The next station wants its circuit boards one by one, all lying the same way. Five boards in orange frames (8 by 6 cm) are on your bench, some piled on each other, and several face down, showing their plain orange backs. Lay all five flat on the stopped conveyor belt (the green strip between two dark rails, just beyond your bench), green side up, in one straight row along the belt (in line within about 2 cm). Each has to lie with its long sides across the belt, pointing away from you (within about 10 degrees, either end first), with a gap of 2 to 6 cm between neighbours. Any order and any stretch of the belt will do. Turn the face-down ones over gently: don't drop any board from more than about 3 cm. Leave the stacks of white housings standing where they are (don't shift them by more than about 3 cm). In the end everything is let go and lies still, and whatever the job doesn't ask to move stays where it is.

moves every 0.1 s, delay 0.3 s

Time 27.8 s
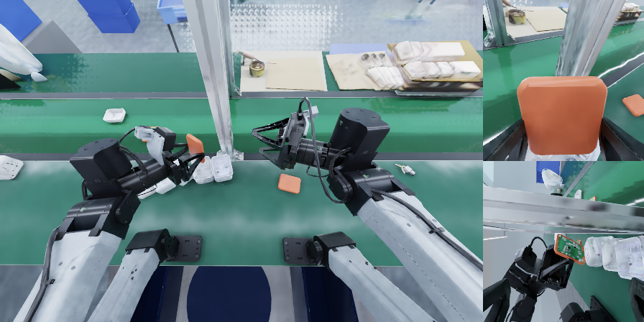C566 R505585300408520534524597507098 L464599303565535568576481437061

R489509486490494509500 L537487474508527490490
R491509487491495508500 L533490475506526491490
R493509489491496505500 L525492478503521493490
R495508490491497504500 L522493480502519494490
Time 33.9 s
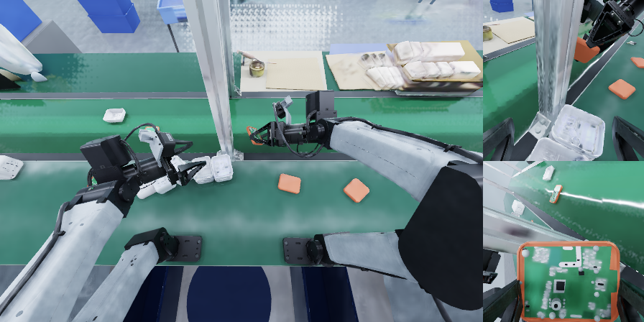C566 R507609320412543517546576546076 L462603304578529556560490421083

R498519528520482485490 L456510518495487511500
R494520525518481485490 L456510516494487510500
R493521522517480486490 L455511514494488510500
R493520521516480486490 L455511512493489509500
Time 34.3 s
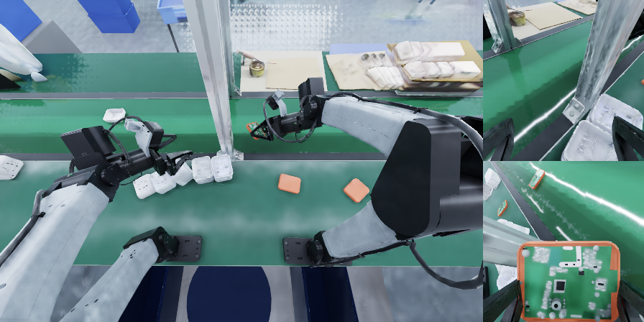C566 R509615330419557513550557566076 L449604311565540565573493432083

R492521520515480486490 L454512509493489509500
R491521519514480486490 L454513507493490509500
R490522517513480486490 L454514504492490509500
R490522517513480487490 L454515503491491508500
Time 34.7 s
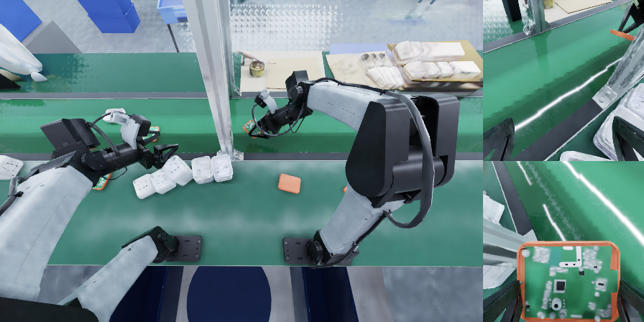C566 R507622338428569505543538582076 L435605315552550570582496442083

R490522516512480487490 L454515501491491507500
R489523515511480487490 L454516499491491507500
R488524514511480486490 L455517496490492507500
R488525514511480486490 L456517494490492506500
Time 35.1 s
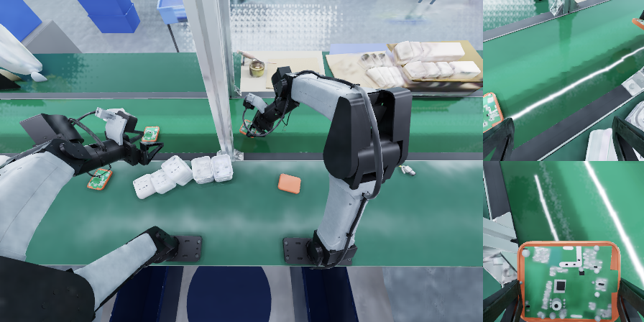C566 R504628343440580501529521593076 L421608318540559570588499452083

R490527512509483489490 L455518492490493505500
R492528510508486491490 L456519490490493505500
R497521505504492495490 L457520488490493505500
R498512503501496498490 L459521487490493504500
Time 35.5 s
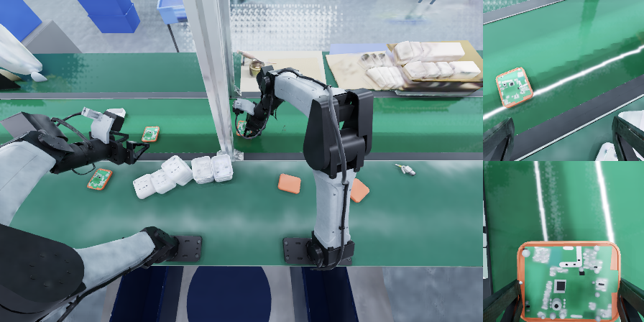C566 R500635348454589499510506599076 L407611317529568568592501460083

R498504503 L459521484489494503500
R497502503 L460522482489494502500
R497503500 L460523481489495502500
R497503500 L462523479489495502500
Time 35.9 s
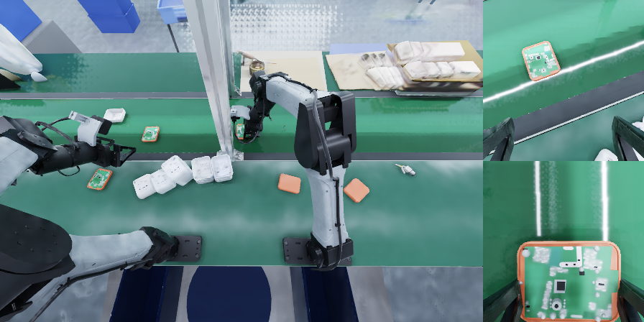C566 R499641350461592499501501600076 L394615315520575563594503467083

R497503499 L463525478489495501500
R497502499 L465525476489495501500
R497500500 L466526474489495500500
R498499501 L469526473490496499500
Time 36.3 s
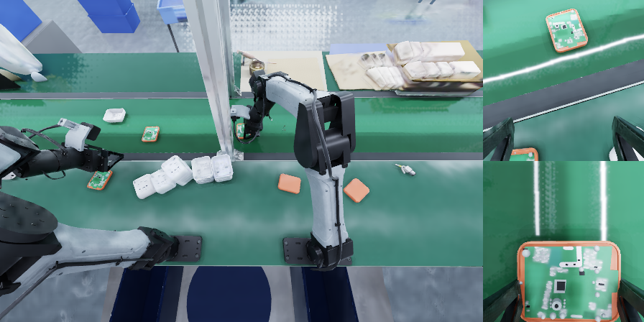C566 R499641350462592500500501600076 L381620310513581557596503473083

L479521479492497499500
L484520481493498498500
L486518482493498498500
L485519482494498498500
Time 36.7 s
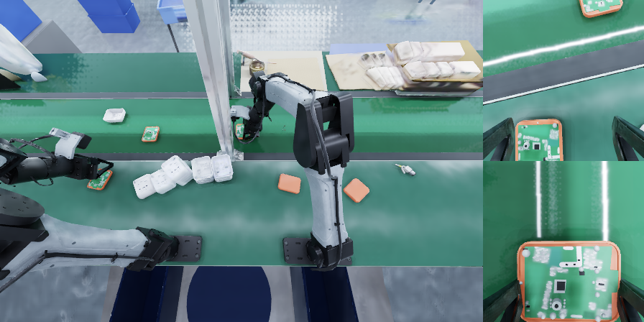C566 R498641350460592499500502600076 L370626304509586550598503479083

L488519482494498497500
L494515486495499497500
L496514488496499497500
L496513489497499497500
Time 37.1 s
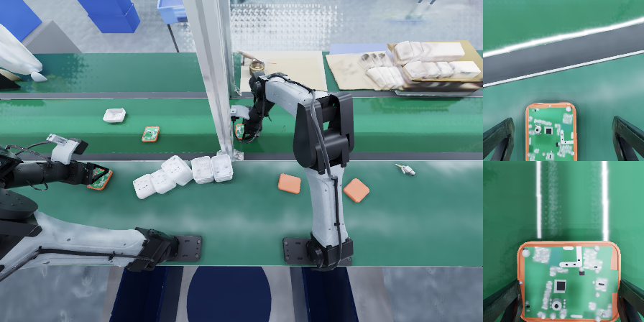C566 R498641350460591498500502600076 L365629300507589546598503480083

L495515488497498496500
L495515488497498496500
L496515488496499496500
L496515489496499497500
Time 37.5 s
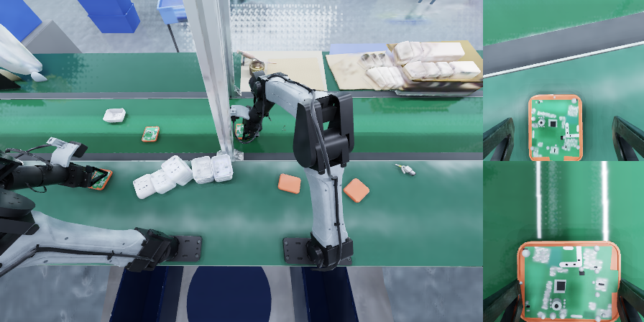C566 R498641350460591498500502600076 L363631298506590544598502481083

L497513490497499497500
L500511491498499496500
L501510492498499496500
L501509493498499496500
